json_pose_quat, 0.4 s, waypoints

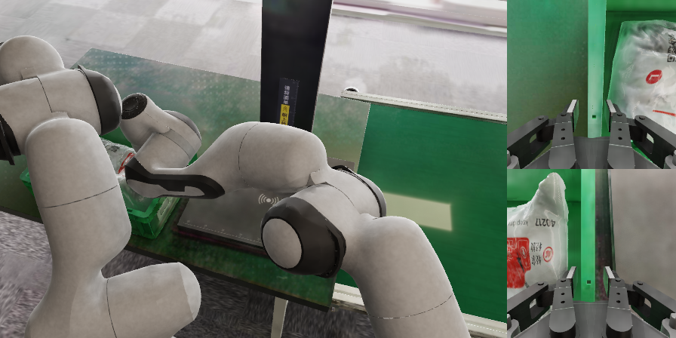R 426 417 106, 23 1 -97, 1 -100 0, 32. L 421 808 103, 0 1 -100, 2 -100 -1, 32. Camera -134 -19 939, 61 22 -76, 34 -94 0
{"right": {"position": [0.426, 0.417, 0.106], "rotation": [0.002, -0.993, -0.005, -0.118], "gripper": 0.032}, "left": {"position": [0.421, 0.808, 0.103], "rotation": [0.003, -1.000, -0.010, 0.001], "gripper": 0.032}}

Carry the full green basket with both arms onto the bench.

{"right": {"position": [0.427, 0.405, 0.154], "rotation": [-0.002, -0.993, -0.005, -0.119], "gripper": 0.056}, "left": {"position": [0.423, 0.808, 0.152], "rotation": [-0.001, -1.000, -0.005, 0.000], "gripper": 0.056}}
